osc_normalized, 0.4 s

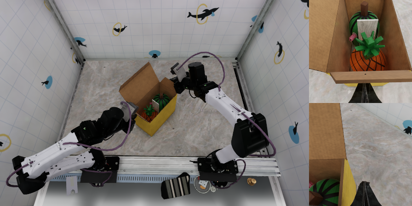R 383 -70 229, 55 65 -53, 76 -66 -2, 0. L 177 109 229, 62 -51 -60, -63 -77 0, 0. Camera -165 -14 946, 50 4 -87, 2 -100 -3

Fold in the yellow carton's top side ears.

[-0.161, 0.156, -0.010, 0.012, -0.051, 0.017, 1.00, 0.205, -0.153, -0.018, -0.003, -0.004, 0.029, 1.00]
